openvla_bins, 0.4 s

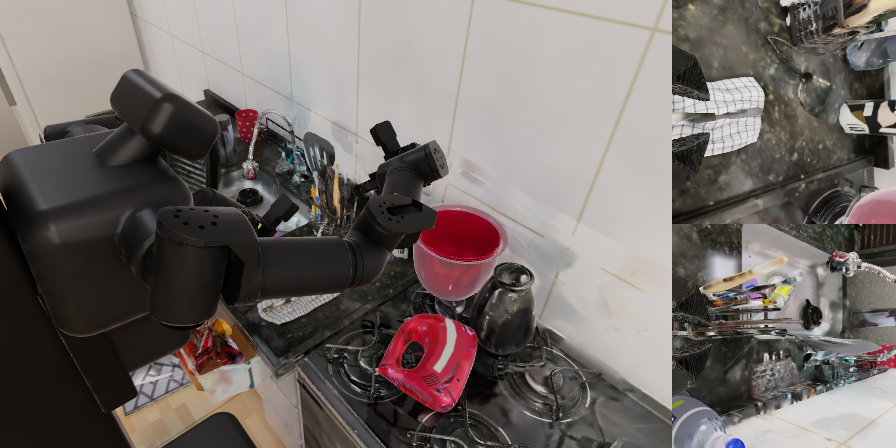R 62 -93 1258, -47 14 87, 79 -38 48, 16. L -74 117 1162, 54 39 74, 54 51 -67, 30. Camera 890, -1 -79 -61

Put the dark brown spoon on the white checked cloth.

129 128 128 128 129 128 43 135 111 126 141 144 113 85
